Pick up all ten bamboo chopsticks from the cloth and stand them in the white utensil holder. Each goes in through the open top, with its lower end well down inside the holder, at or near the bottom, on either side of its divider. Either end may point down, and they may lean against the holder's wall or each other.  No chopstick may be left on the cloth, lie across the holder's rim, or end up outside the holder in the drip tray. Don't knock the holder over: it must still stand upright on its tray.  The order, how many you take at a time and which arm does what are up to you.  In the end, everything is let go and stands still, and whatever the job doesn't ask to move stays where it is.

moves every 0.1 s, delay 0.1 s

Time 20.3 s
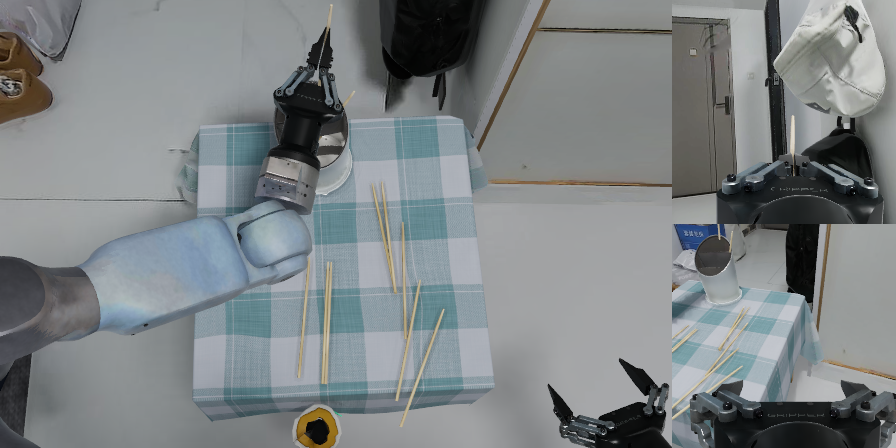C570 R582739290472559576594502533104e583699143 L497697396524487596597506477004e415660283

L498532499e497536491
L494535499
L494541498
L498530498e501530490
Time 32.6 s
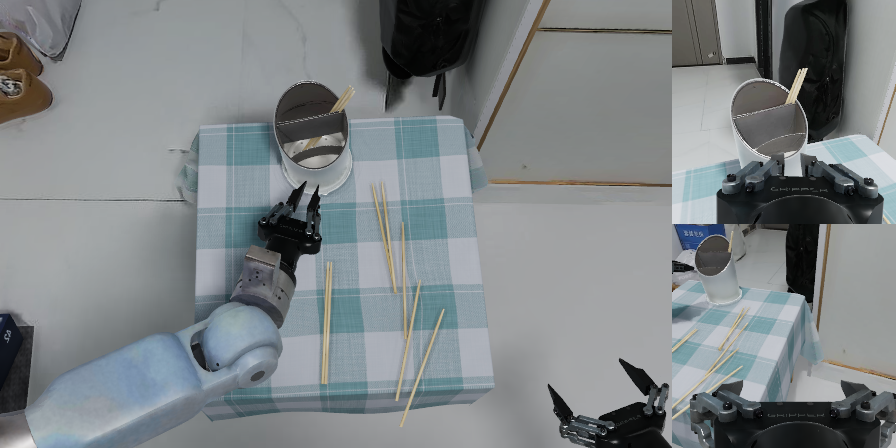C570 R582739290472559576594502533104e583699143 L491744358526542587596497472019e394695250

L508515478489498501500
L507515480488498501500
L505522477483496503500
L508521477482496503500
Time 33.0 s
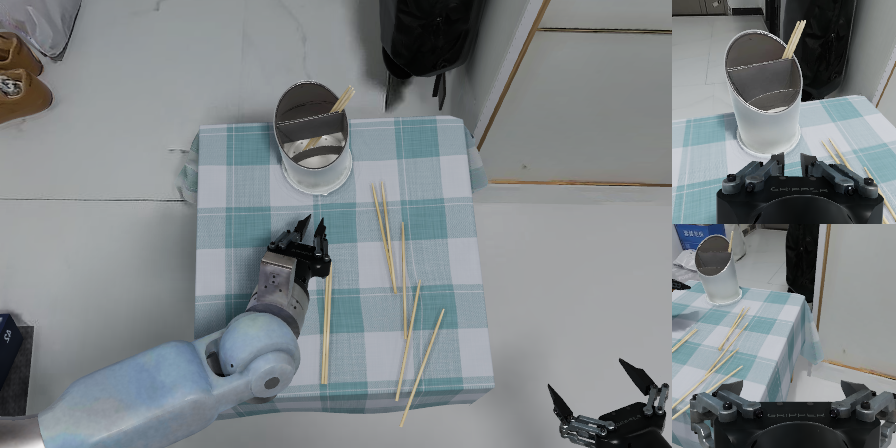C570 R582739290472559576594502533104e583699143 L493753348521560577597495478019e397698250

L508518481482496503500e520513509
L505517486482495504500e522510512
L504517488483495503500
L502516491483495503500
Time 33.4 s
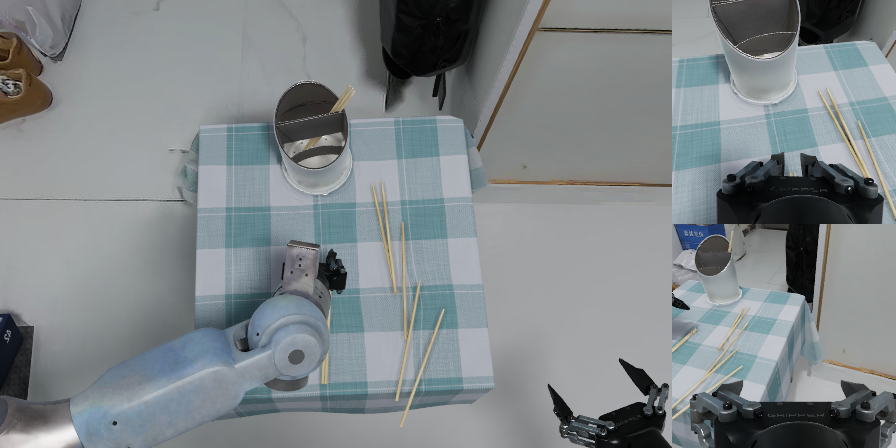C570 R582739290472559576594502533104e583699143 L496763339513581558599494486019e405701255

L501513495484495503500
L501506500491497502500e510485522
L499506500491497502500e506479523
L497507499490498504500
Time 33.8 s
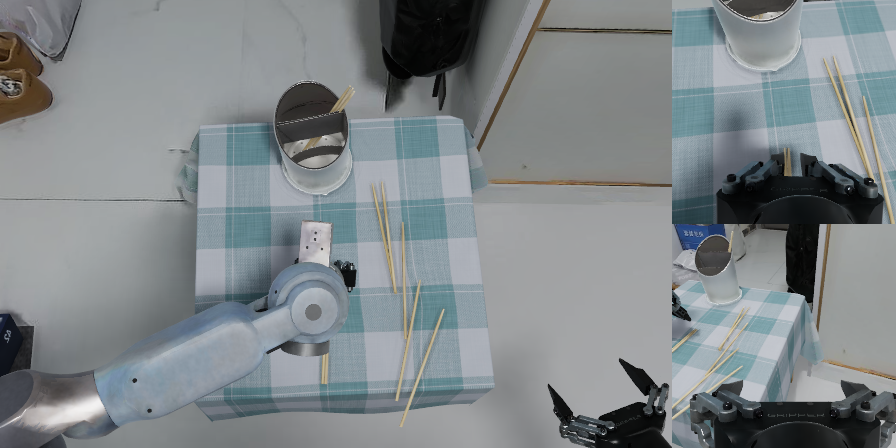C570 R582739290472559576594502533104e583699143 L498768335509591541600494492019e411700262

L498507501491498503500
L500505500493498502500e506484516
L498504501494498502500e505479518
L498504502493498503500
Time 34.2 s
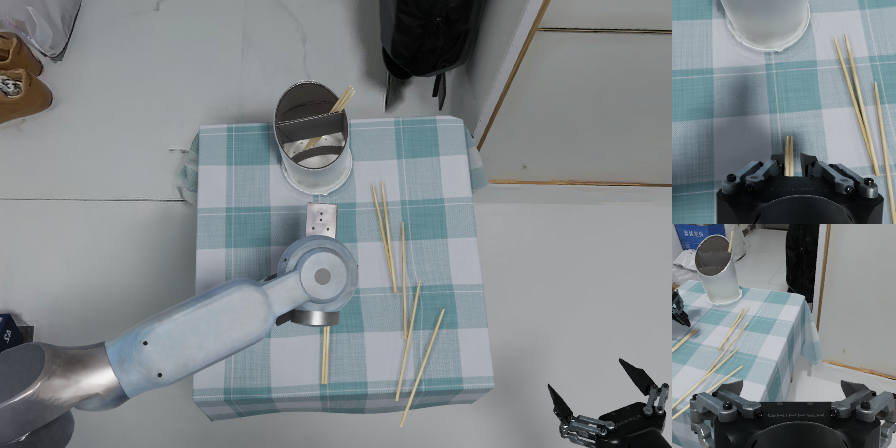C570 R582739290472559576594502533104e583699143 L497771334505596528600496496019e415694269

L498506500492498502500
L499506500492498502500e511482516
L498503502495498502500e506477516
L497499506
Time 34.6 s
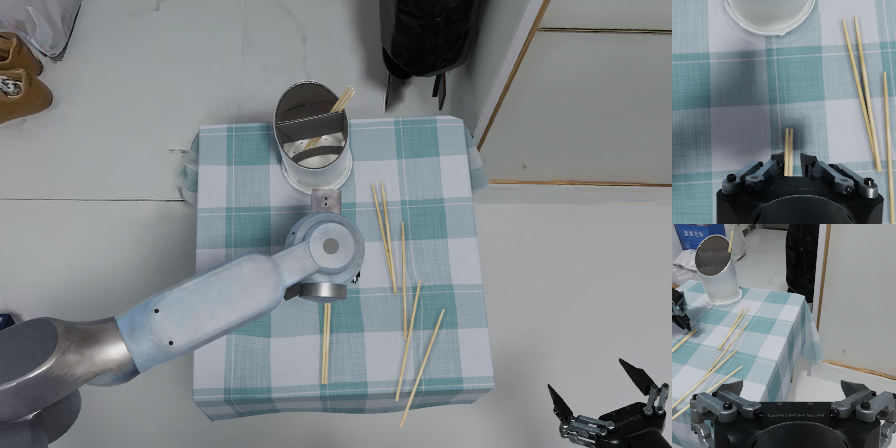C570 R582739290472559576594502533104e583699143 L498774332502598517600498499019e418689274

L498500502
hold
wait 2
L501506499
L501512499499500499500
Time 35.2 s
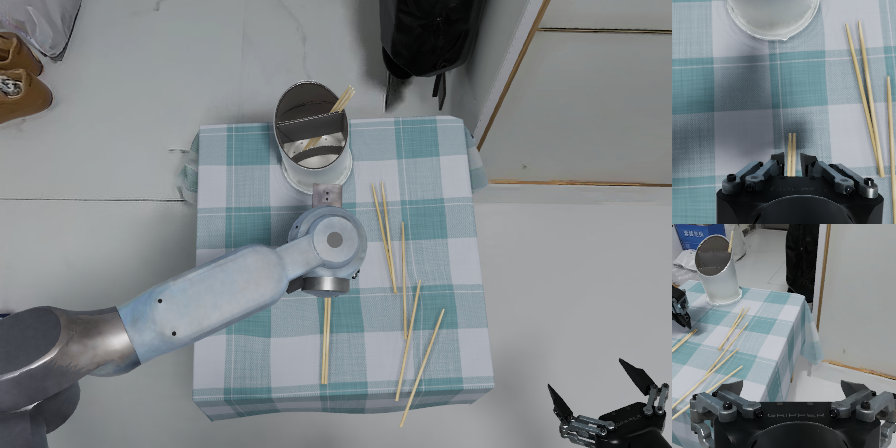C570 R582739290472559576594502533104e583699143 L497774333501599517600499499019e419686276

L499517498e501492505
L498518499e502489506
L496510501
L498505501
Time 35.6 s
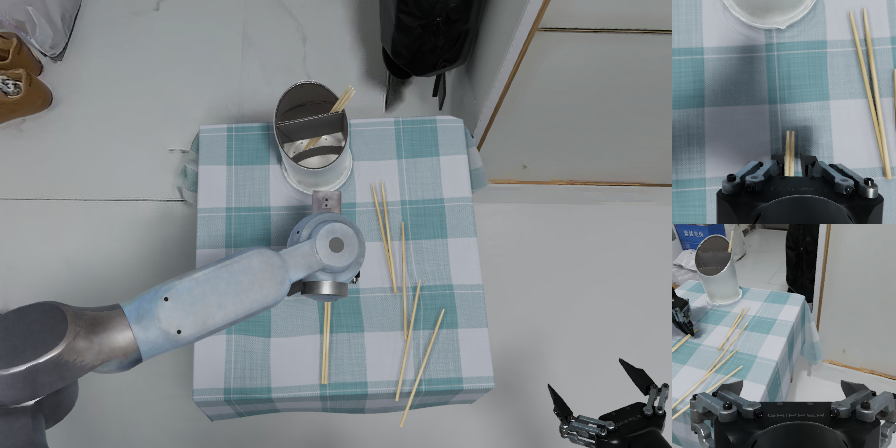C570 R582739290472559576594502533104e583699143 L498779333502599516600498499019e419684277

L499503501500500501481
L498502501500500501481e501488506
L499502499500500500489e500485507
L497501500500501501494
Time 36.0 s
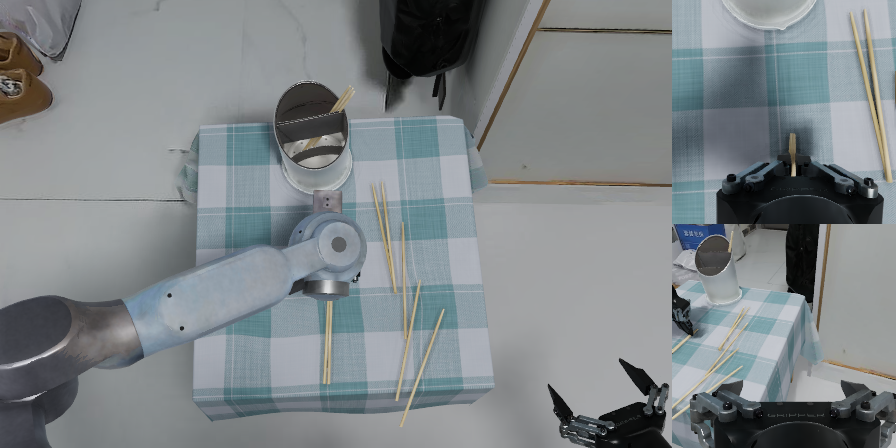C570 R582739290472559576594502533104e583699143 L498780333502599516600498499007e419682278

L498487500506502500494
L498474501512503498494
L502462502516505496494
L503457505518505496494
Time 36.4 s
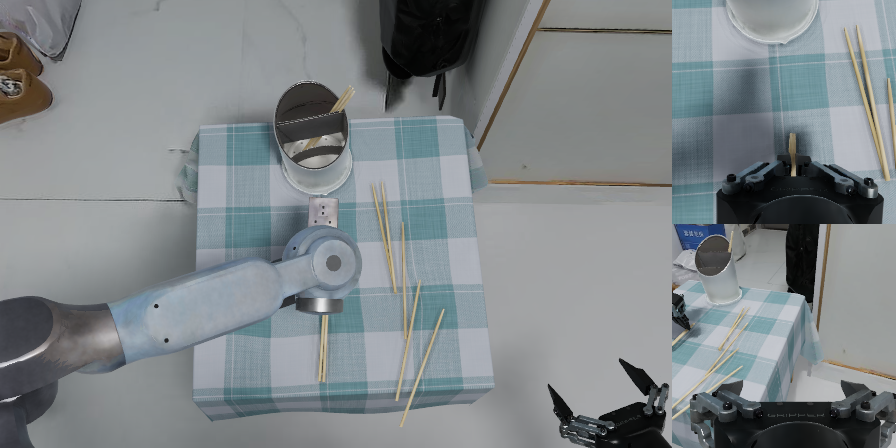C570 R582739290472559576594502533104e583699143 L496773335503596528600497497007e415679277

L504456506518505496494
L503457508518506496494
L502457513518506496494
L502459515517505496494
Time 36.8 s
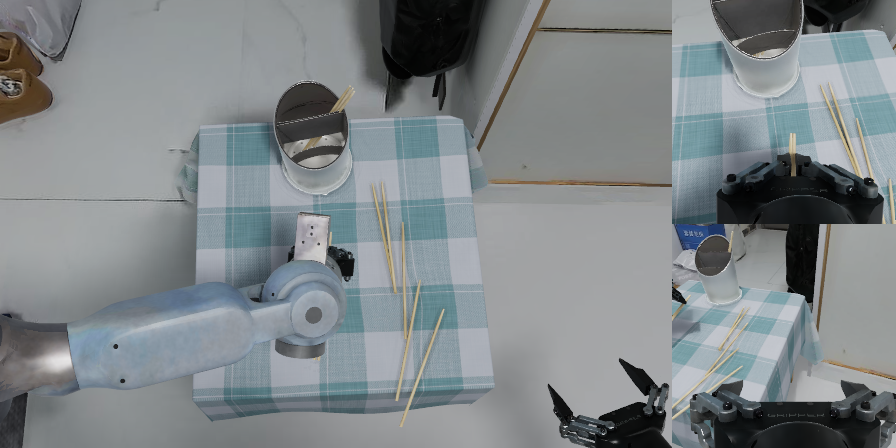C570 R582739290472559576594502533104e583699143 L497755340510585552599494489007e405674273

L502459519517505496494e484498488
L501458522518505497494e484501487
L501459526517505496494
L502460528517505496494
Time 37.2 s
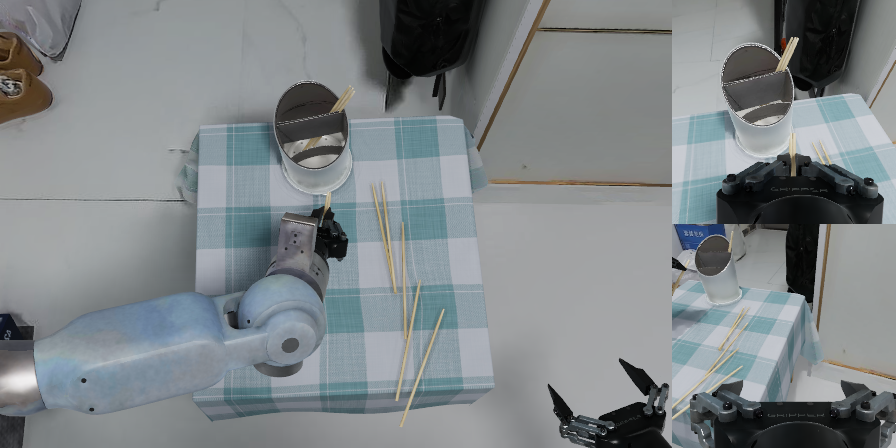C570 R582739290472559576594502533104e583699143 L497738350518567572598494481007e399673269

L499460533518504496494
L500460535518505496494e491500492
L498463537517504497494e494503493
L497463540517503496494
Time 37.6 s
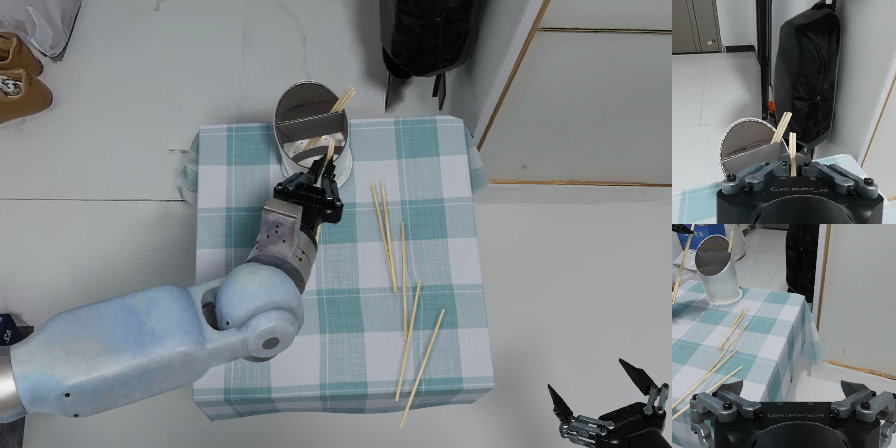C570 R582739290472559576594502533104e583699143 L498720363527545585596496472007e395672266

L498463541517504496494
L496463543518504497494
L495462544518504497494e504507501
L496463543518504497494e507510503
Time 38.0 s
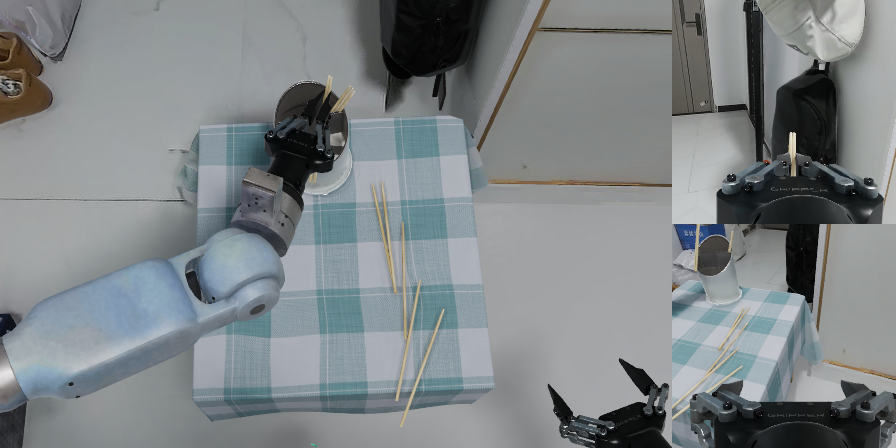C570 R582739290472559576594502533104e583699143 L497703380534520592594499465007e395672266

L496467539517503496494
L497469537517503497494
L498482522510502498494
L497497508
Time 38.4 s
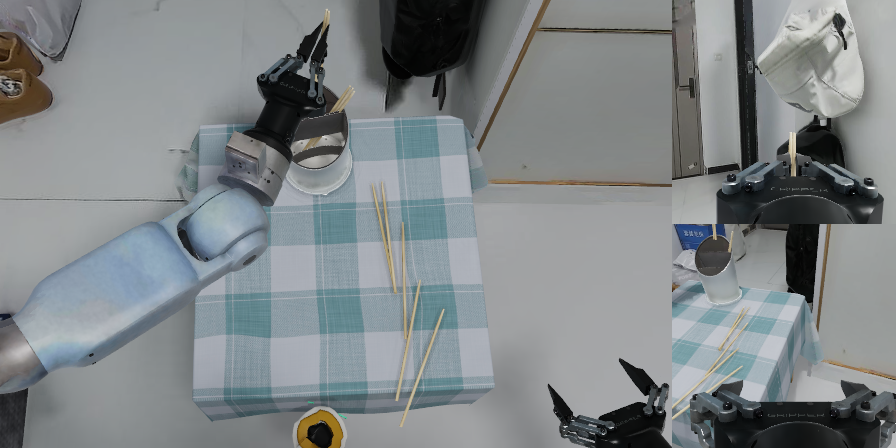C570 R582739290472559576594502533104e583699143 L496689394539495592592504461007e399675268

hold
L502499499
L502499499
L502499499
hold
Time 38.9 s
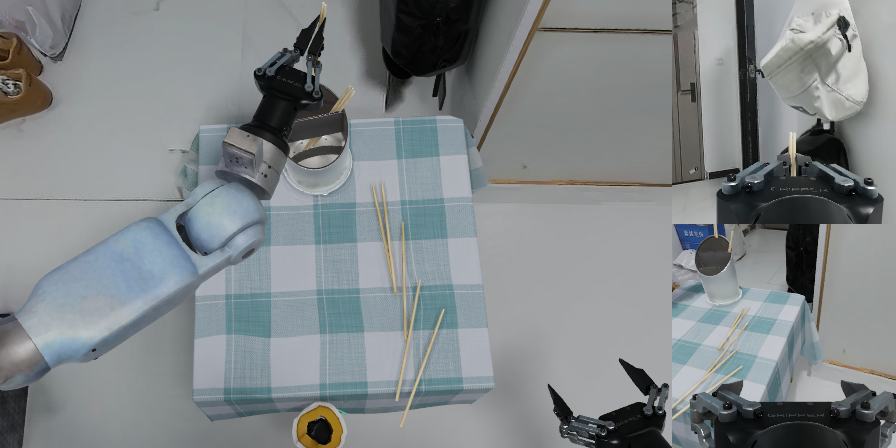C570 R582739290472559576594502533104e583699143 L496689395539494592592504461007e400676268

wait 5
L500515500500500501494
L499530500
L499531499
L498533498
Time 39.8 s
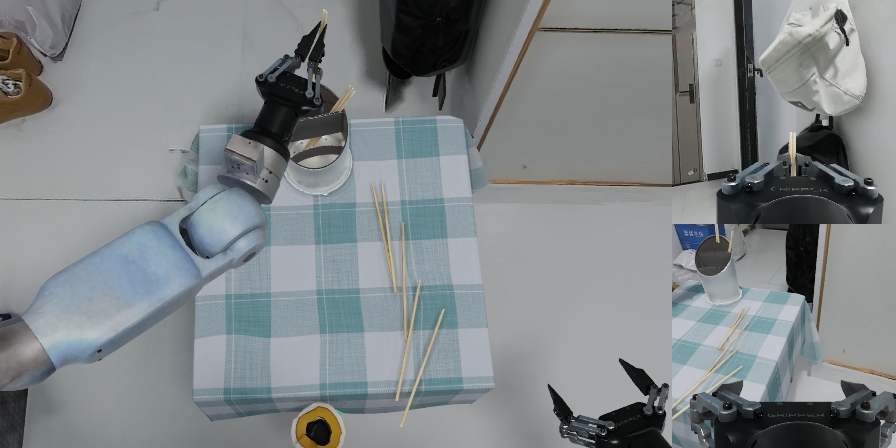C570 R582739290472559576594502533104e583699143 L496694395539494592592505461007e401678268

L497534498
L496542497e505524492
L496533497e504521492
L495531498
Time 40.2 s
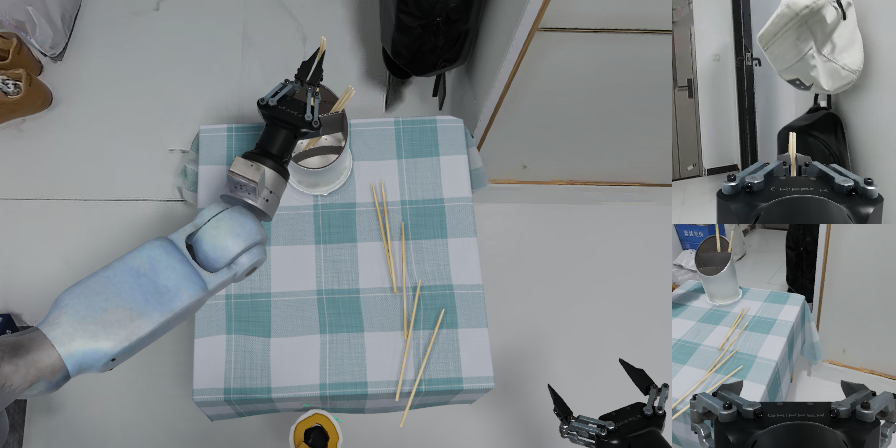C570 R582739290472559576594502533104e583699143 L495708394540494592592505460007e403684267

L495531499
L495540498
L496533498
L496529498e505517492
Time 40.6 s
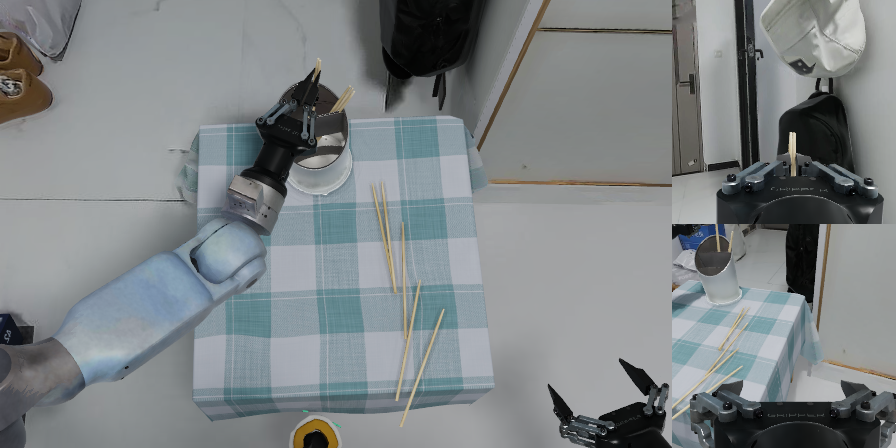C570 R582739290472559576594502533104e583699143 L494719394539494592592505461007e405690265

L497528498e506519491
L496522498499499500514
L497512499499500501514
L496500492497499501510
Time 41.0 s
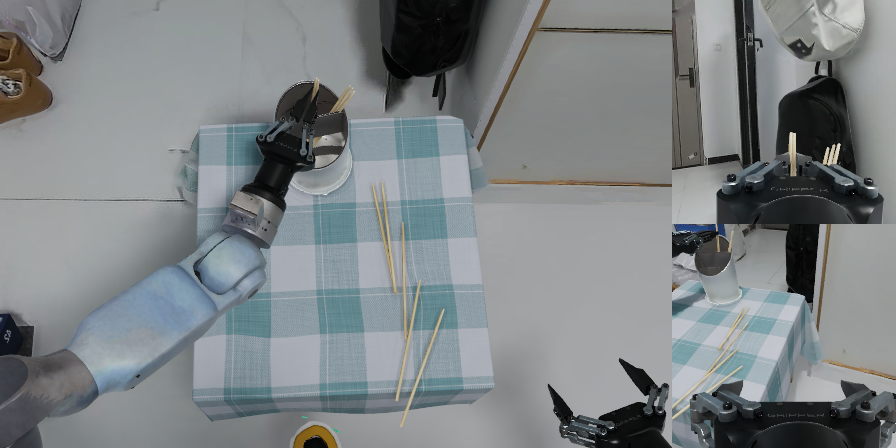C570 R582739290472559576594502533104e583699143 L493729393540495592592505460012e407695263

L493497485494497501500
L500500474491497500500e482500485
L509504467489497500500e486504484
L511506467490497500500
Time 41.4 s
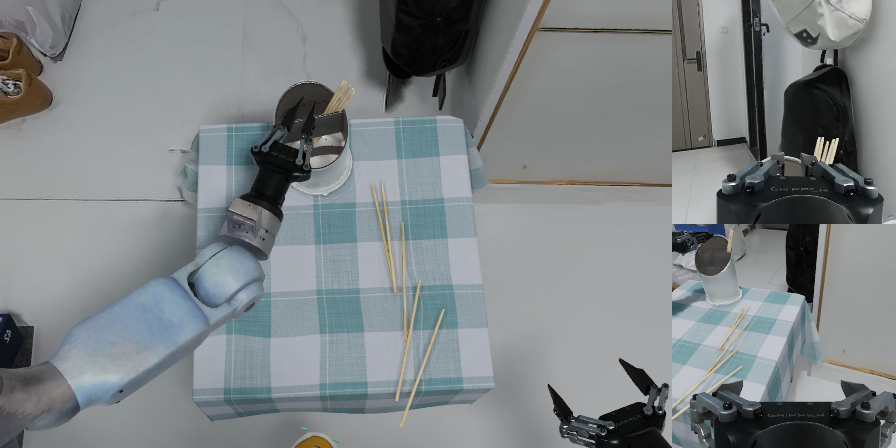C570 R582739290472559576594502533104e583699143 L491730386535505593593503464019e402694260

L516512471490497500500
L519517475490496500500
L522520475489496500500
L524522477488496500500
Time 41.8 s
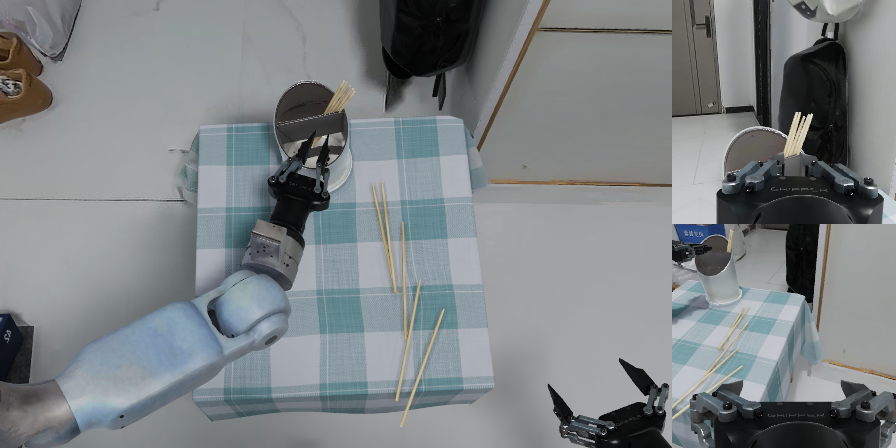C570 R582739290472559576594502533104e583699143 L496736376529520594596499470019e402696257

L524523479487496501500
L520518484490497500500e517516500
L519518486489496500500e521518500
L518525486485494501500
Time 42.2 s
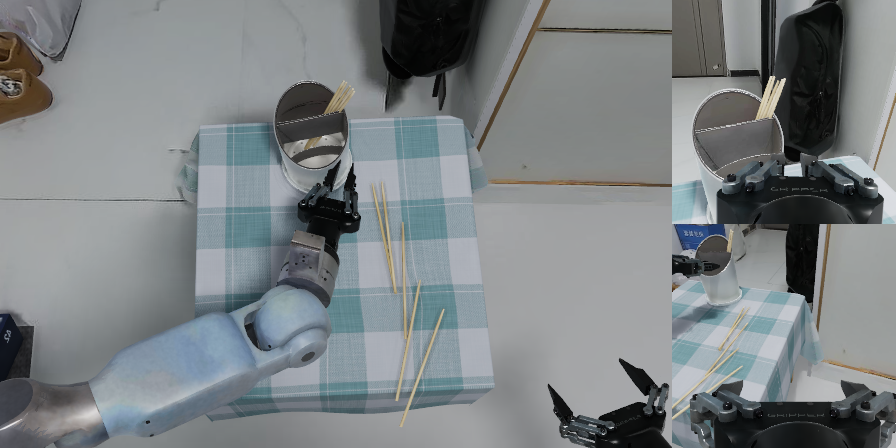C570 R582739290472559576594502533104e583699143 L504745368524536590597495477019e408701259

L516514491490496500500
L512513493491496501505
L511523491485494502505
L518523490483493501505
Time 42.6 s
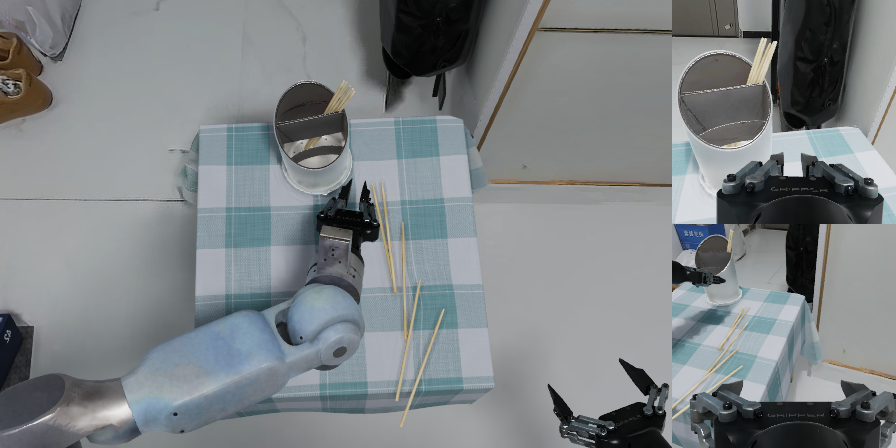C570 R582739290472559576594502533104e583699143 L510753364517552584599493485021e417705261

L515519493484493501500e534511506
L511518495484493502500e533509506
L508519495483492501500
L507518496483492501500
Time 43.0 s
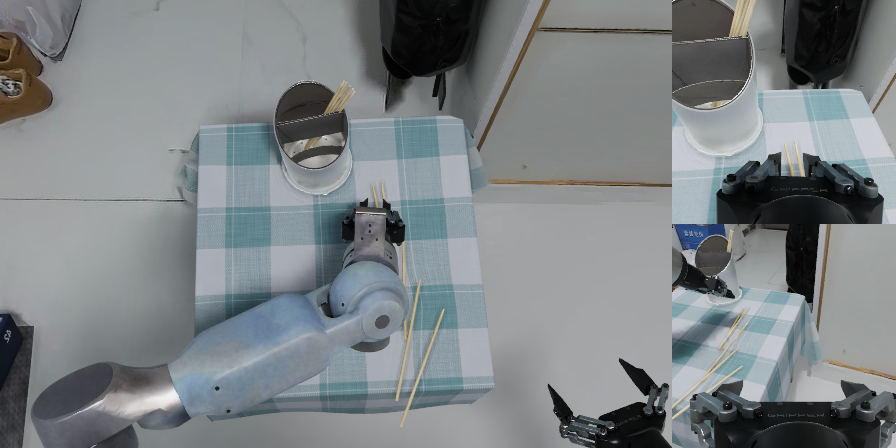C570 R582739290472559576594502533104e583699143 L516763360508572569600492496024e431708265

L505514499485493502500
L502507502491496501500
L501506501492496501500e511486515
L500509499490495501500e511482518
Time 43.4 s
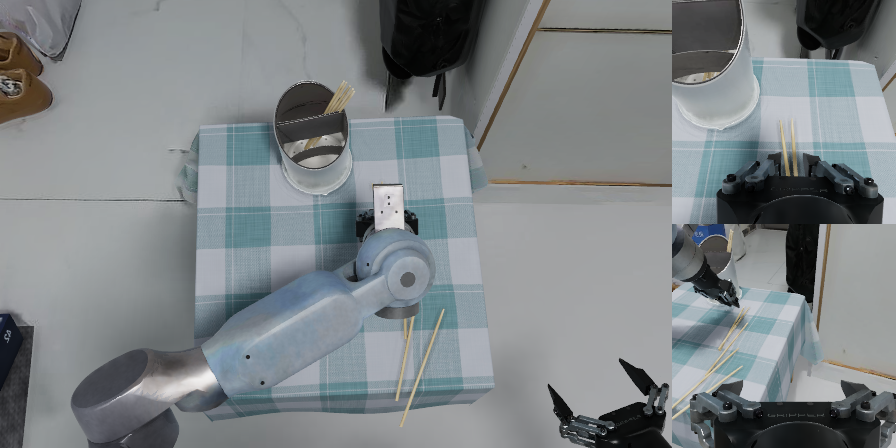C570 R582739290472559576594502533104e583699143 L519768358503584555600493505024e441708269

L501504503492496502500
L499504502494497502500
L500505500494497501500
L500505500492497501500e508481515
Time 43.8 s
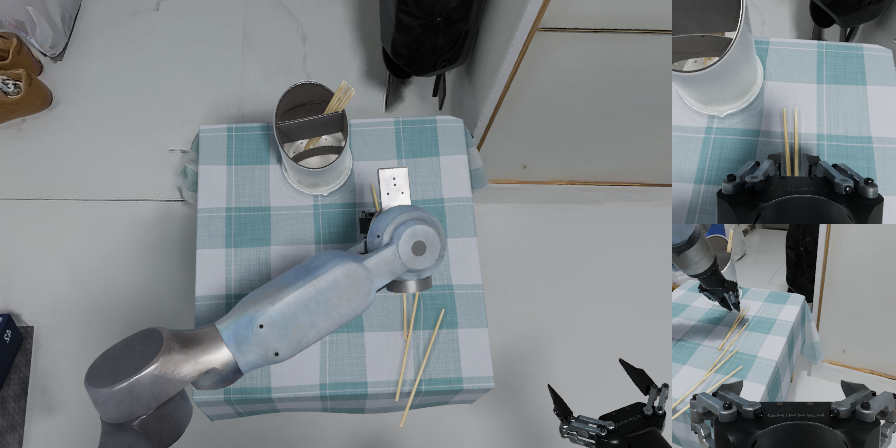C570 R582739290472559576594502533104e583699143 L519771357499589545599496511024e446702274

L500505500491497501500e509476518
L497502505494497502500
L498503502496498501500
L499502501e502495504
